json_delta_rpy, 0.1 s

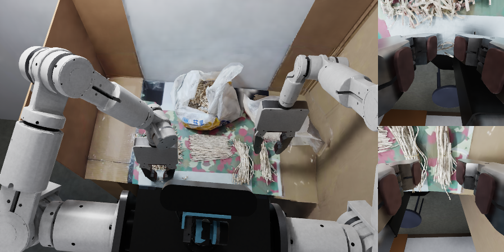R 359 -271 132, -23 -4 -97, 1 -100 4, 69. L 234 155 19, -23 0 -97, 2 -100 0, 35. Camera -27 34 1266, 38 1 -93, 8 -100 2

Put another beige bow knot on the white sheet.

{"right": {"grip": 0.69}, "left": {"position": {"x": -1.2, "y": 0.0, "z": -0.4}, "rotation": {"roll": -0.1, "pitch": 0.2, "yaw": 0.2}, "grip": 0.41}}
